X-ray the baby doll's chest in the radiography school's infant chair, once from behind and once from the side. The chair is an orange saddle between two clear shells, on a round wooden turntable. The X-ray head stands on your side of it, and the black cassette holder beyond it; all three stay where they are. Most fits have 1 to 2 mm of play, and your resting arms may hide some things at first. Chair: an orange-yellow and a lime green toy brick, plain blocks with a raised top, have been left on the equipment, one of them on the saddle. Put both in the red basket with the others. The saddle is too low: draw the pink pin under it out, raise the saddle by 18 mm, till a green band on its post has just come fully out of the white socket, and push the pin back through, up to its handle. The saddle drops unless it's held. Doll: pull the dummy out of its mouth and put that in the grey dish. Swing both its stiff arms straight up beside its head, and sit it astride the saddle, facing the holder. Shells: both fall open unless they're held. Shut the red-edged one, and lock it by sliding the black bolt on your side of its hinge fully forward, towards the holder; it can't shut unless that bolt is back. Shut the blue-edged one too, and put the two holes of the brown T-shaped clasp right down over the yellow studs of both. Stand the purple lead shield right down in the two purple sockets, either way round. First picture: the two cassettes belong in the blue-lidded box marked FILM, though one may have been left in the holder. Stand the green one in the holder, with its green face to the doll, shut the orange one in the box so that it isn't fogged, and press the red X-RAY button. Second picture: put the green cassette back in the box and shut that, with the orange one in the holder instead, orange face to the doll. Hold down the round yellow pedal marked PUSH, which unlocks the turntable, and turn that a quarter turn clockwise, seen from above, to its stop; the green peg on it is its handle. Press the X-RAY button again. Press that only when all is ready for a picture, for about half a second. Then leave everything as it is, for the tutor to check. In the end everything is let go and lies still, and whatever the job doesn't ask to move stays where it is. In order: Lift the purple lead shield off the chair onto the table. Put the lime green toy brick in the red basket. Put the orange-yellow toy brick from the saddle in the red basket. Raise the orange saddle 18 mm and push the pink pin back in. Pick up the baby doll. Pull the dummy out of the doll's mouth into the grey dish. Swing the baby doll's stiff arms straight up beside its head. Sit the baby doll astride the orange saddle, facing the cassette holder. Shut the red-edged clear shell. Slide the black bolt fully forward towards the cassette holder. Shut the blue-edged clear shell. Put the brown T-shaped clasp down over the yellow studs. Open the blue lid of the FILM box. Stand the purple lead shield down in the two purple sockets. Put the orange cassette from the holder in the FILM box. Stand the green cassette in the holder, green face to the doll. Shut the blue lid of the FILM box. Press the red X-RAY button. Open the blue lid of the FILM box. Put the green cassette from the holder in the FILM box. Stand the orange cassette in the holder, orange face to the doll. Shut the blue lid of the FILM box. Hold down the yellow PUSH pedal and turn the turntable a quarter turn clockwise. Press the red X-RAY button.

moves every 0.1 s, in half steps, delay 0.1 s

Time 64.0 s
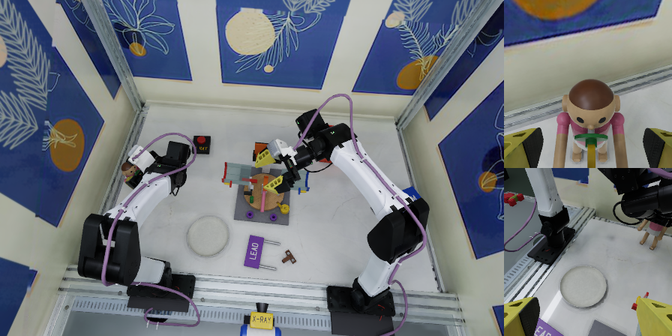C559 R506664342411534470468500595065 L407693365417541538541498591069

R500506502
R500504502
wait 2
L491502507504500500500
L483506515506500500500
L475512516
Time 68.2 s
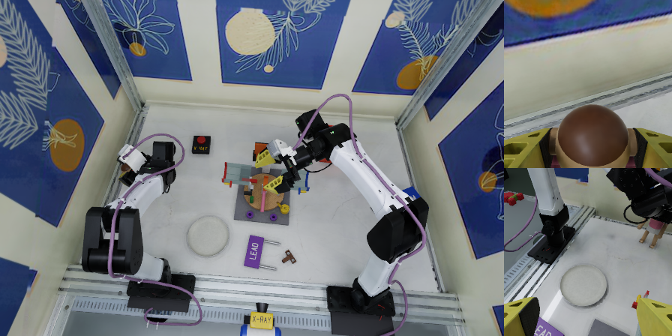C559 R506665342411535470468501595065 L398698369417543535540501592052

L537408535508530501490
L552412542510544501490
L564412549512554501490
L573410552516558501490
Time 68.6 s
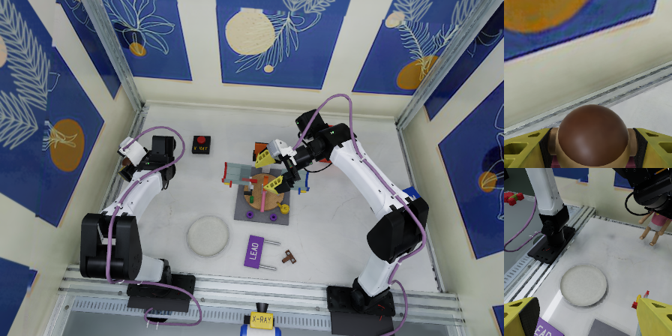C559 R506665342411535470468501595065 L401692371421545542549506587052

L579408556520562500490
L585406553522564500490
L588404549522564500490
L592402543522564498490
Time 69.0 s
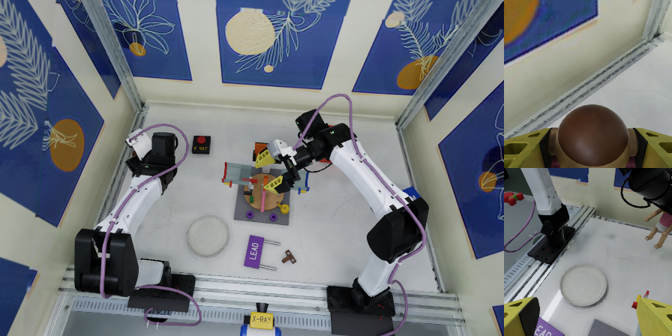C559 R506665342411535470468501595065 L411687376436548560570506571052

L596400540522566498490
L601392536526566498490
L605382531528566498490
L608376523528568498490
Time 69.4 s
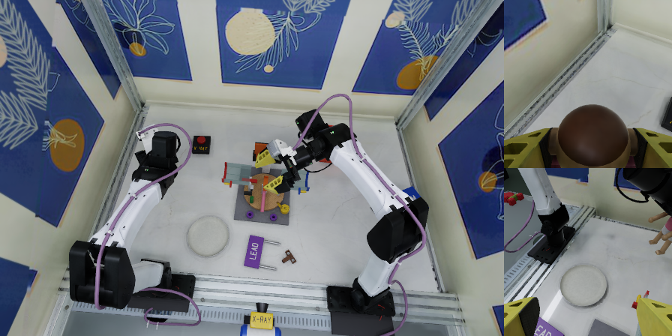C559 R506665342411535470468501595065 L422683379455551574587506549052

L610376515528568496490
L611380505526568496490
L614384497526568496490
L588396497526552498490
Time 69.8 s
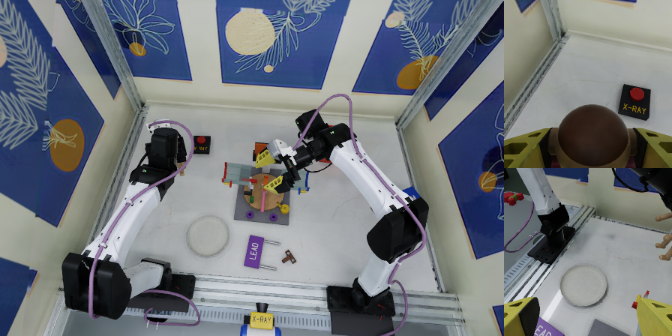C559 R506665342411535470468501595065 L434677381475551583596503527052

L588394491526552496490
L591390484528556496490
L577392488530548496490
L585384481532550493490
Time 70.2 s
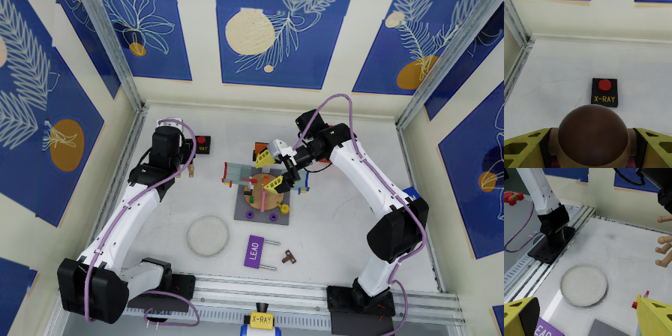C559 R506665342411535470468501595066 L445673379497553585600502503052

L590382475530554494490
L580386477530548494490
L586390469531552491490
L591398460531558491490
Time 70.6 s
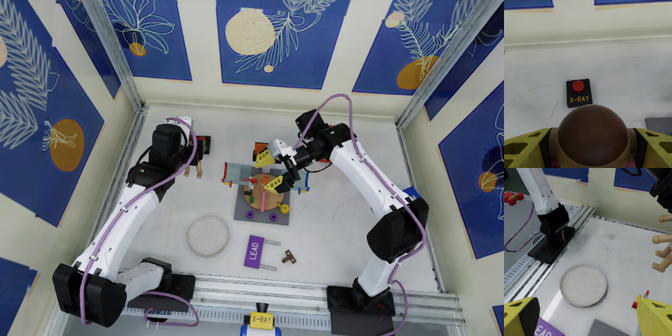C559 R506665342411535470468501595066 L454668377512553584599500485052

L602404447529566492490
L608404441531570489490
L607404433531570489490
L605406429533572487490
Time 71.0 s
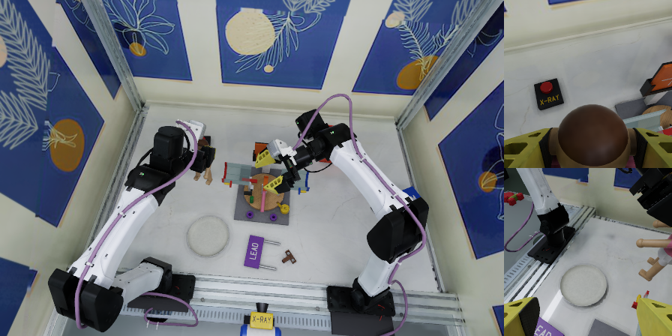C559 R506665342411535470468501595066 L464668372530554578594498465052

L600410422531572487490
L596412418531572485490
L591414410531572485490
L587416407531570485490
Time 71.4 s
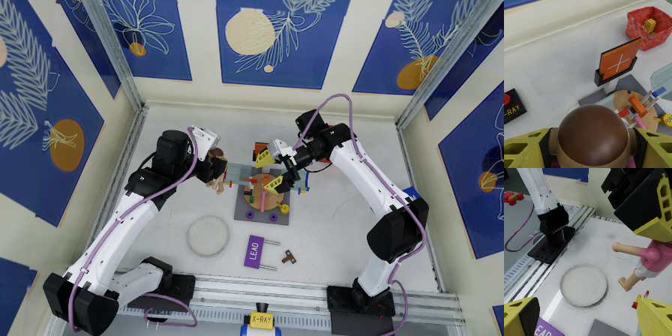C559 R506665342411535470468501595066 L477666362554554565578495438052

L566416426531556485490
L558418429531554483490
L549420434531550483490
L549420432531550483490
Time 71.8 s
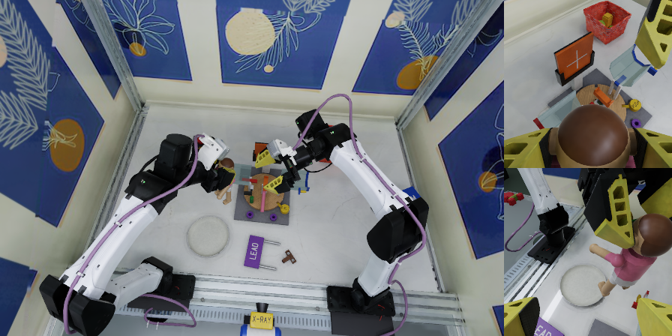C559 R506665342411535470468501595066 L484666354566553553565494424052

L543420440531544481490
L538420445531540481490
L536420451531538481490
L534422451529536482490
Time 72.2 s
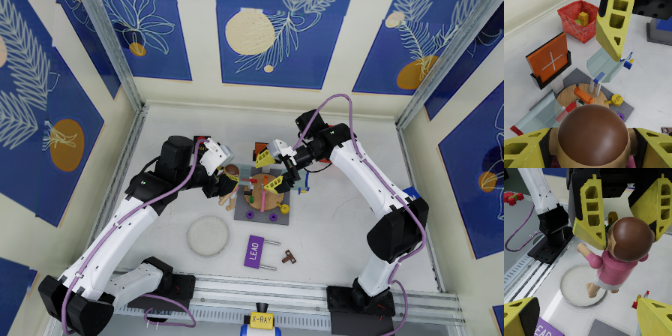C559 R506665342411535470468501595066 L488666348574553542553493416052

L532422453529536482490
L530420455529534482490
L530422455529534482490
L531424457529532482490
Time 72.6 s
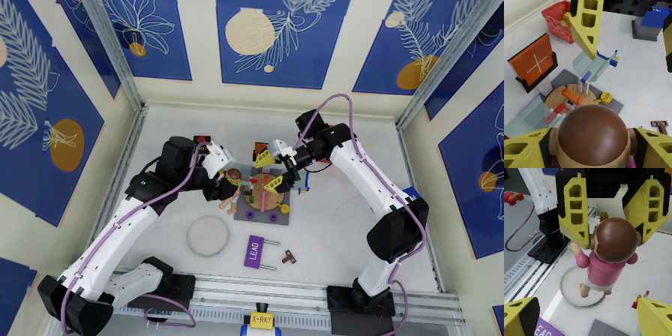C559 R506665342411535470468501595066 L490666345577552536547492412052

L527426462529530482490
L523428468527526482490
L522426472527522482490
L520426474526520480490
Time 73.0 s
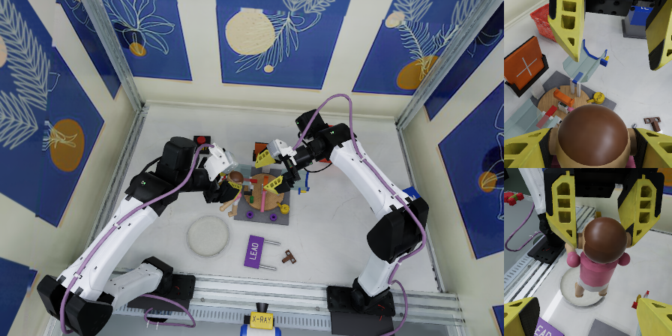C559 R506665342411535470468501595066 L492665343579552532541492409052

L520428476527520482490
L520428476527520482490
L516432481527516482490
L513444487523512484490
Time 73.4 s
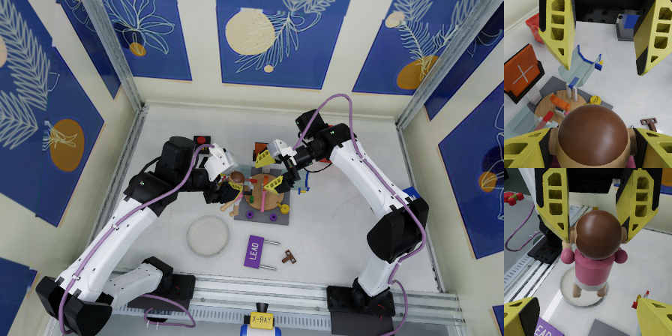C559 R506665342411535470468501595066 L493662341582549530537494407052

L510464495515508489490
L508484503508504495490
L505496508
L503502508
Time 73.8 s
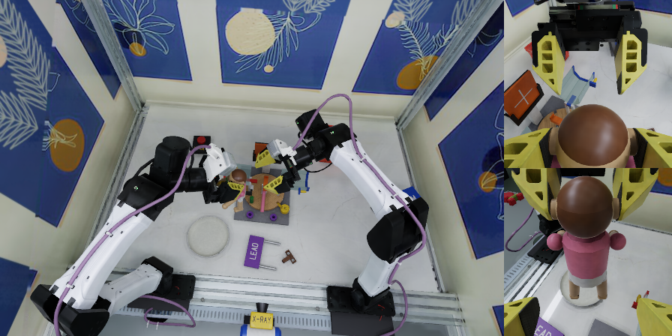C559 R506665342411535470468501595066 L494656339586541529532500405052

L500506506
L500508506
L500510506
L500508506
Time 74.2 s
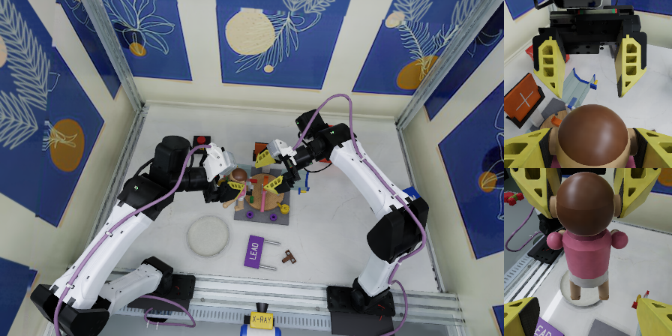C559 R506665342411535470468501595066 L494655339587541530532501405052

L498506504
hold
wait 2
R476502502508500505500
R452502504517500509500
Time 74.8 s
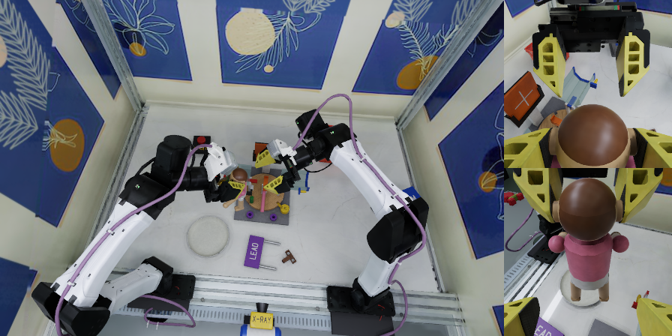C559 R506665342411535470468501595066 L494656339586541529532500405052

R456502504515502509500
R453498490513502507500
R456492484508502505500
R460488479506504503500
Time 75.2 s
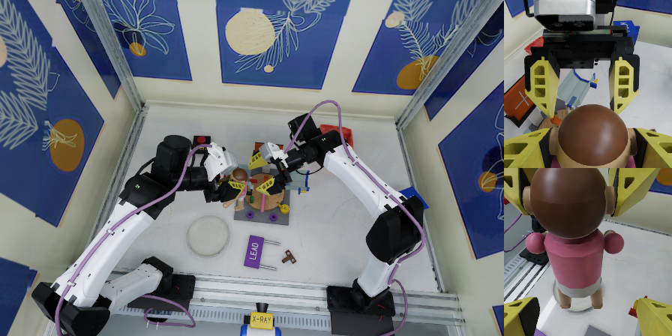C559 R500670343411534471469500595066 L494656339586541529532500405052

R464484479506502503500
R472484482506504503500
R477484484506504503500
R481486484506504503500
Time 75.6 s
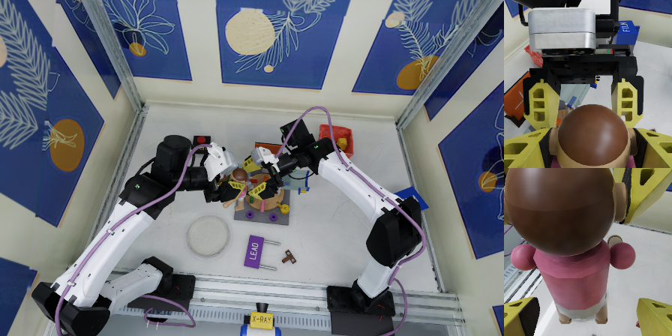C559 R495672341411534471470502595066 L494656339586541529532500405052

R480482482506502503500
R480482482508502503500
R480482482508502503500
R485480483508502503500
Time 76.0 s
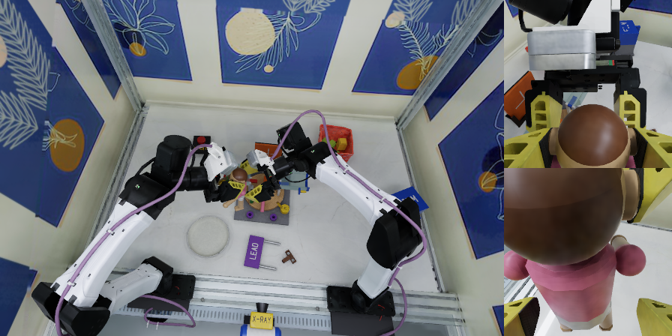C559 R493673340411535471470504595066 L494656340586541529532500405052

R489476487508502505500
R493474489510500505500
R495474488510500505500
R495474488510500505500
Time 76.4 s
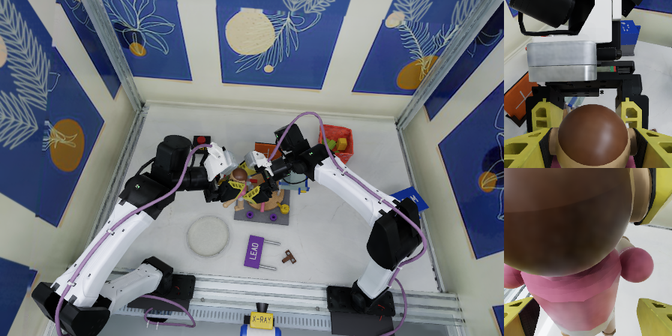C559 R492674339411535471471505596066 L494656340586541530532500405052

R495474488510500505500
R495476490508500505500
R498486494506500503500
hold
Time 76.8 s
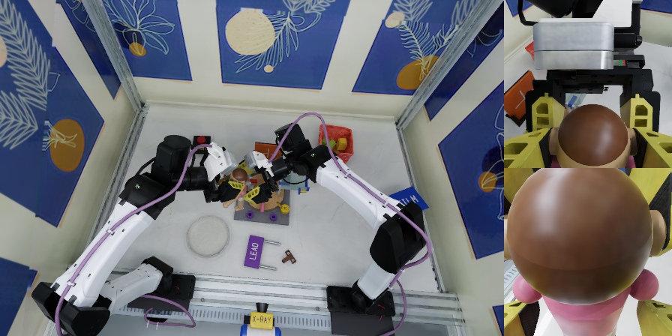C559 R492671338410535472471501596066 L494656340586541530532500405052

hold
hold
hold
R500502500498500500464
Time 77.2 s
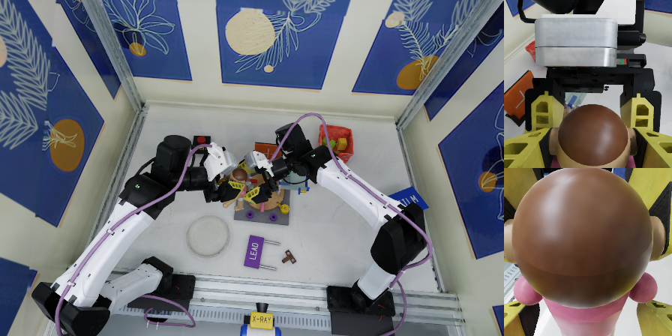C559 R492671338410534473471500596066 L494656340586542530532500405052

R500502500498500500464
R500498500500500500482
R500498500500500500486
R500498500500500500486
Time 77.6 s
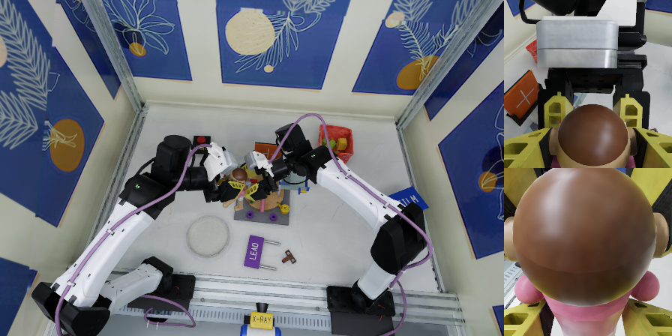C559 R492671338410535473471500596045 L494656340586542530533500405052

R500498500500500500486
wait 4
L502500498500500498515
L502500498500500498515
L500500498500500498512
hold
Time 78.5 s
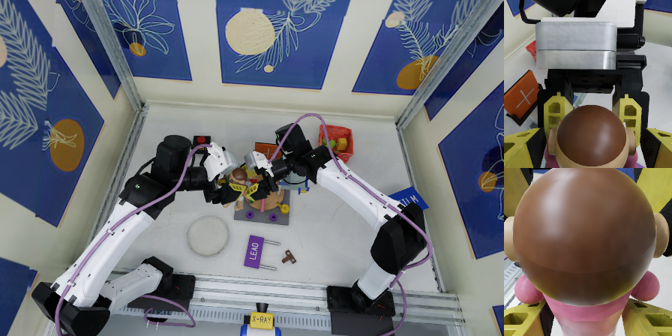C559 R492671338410535473472500596045 L494656340586542530533500405065

hold
hold
hold
L500506498
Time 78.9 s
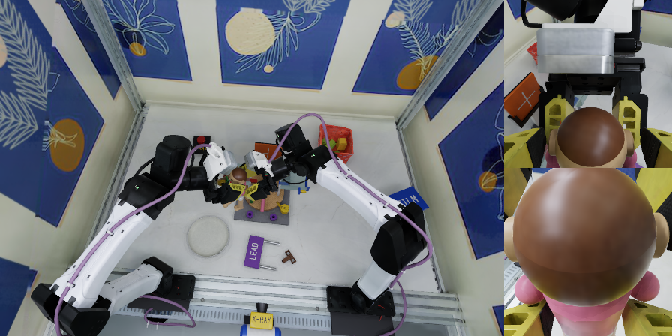C559 R492671338410535473472500596045 L494655340586541530533501406065

L483514491494502500500
L470518482494502500500
L462520479492504503500
L468520477492504505500
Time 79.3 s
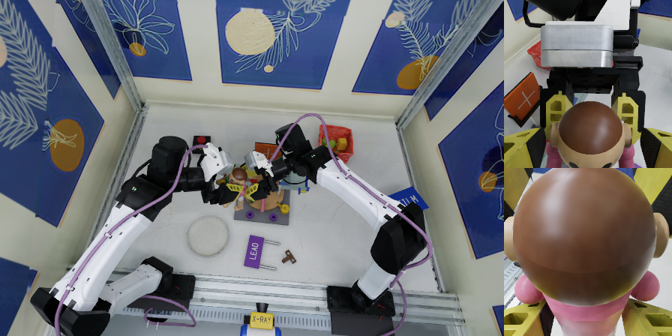C559 R492671338410535473472500596045 L492655339587539531533501406065

L472524480495504506500
L475526484495504506500
L473524488495502506500
L475524488495502506500
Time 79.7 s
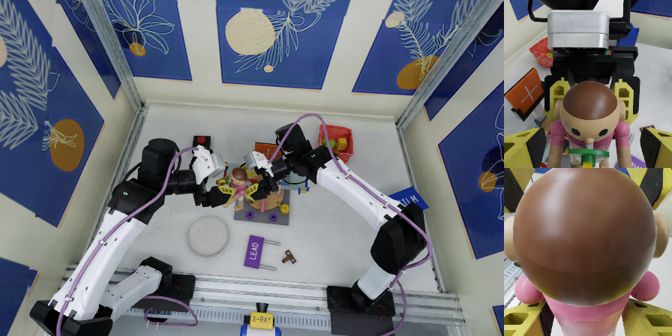C559 R492671338410535473472500596045 L488655338587539531533501406065

L479524488497502506500
L479524488497502506500
L479524488497502506500
L483522489495502506500
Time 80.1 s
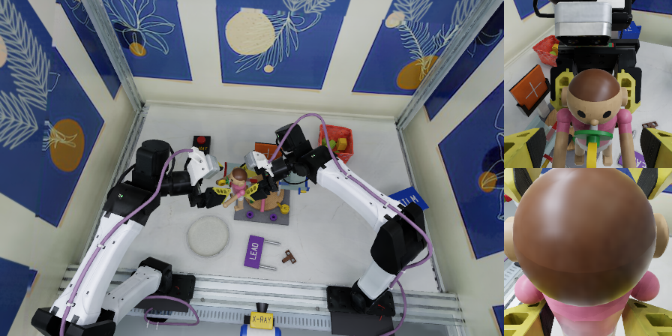C559 R492671338410535473472500596045 L485655337587538532534503406065

L489522489492504505500
L493522491492504505500
L495520490492502505500
L495520492492502505500
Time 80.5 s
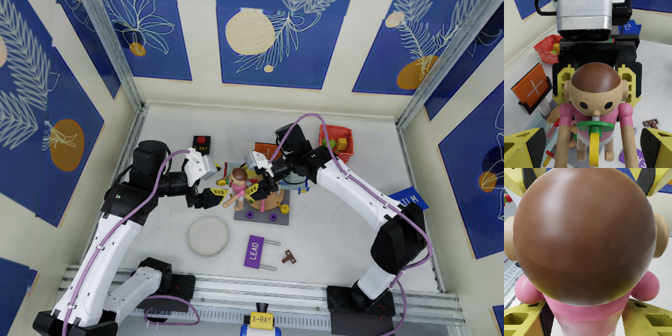C559 R492671338410535473471501596045 L484655337587539532533503406065

L495520492492502505500
L496518494494502504500
L498514496494500502500
L498510498
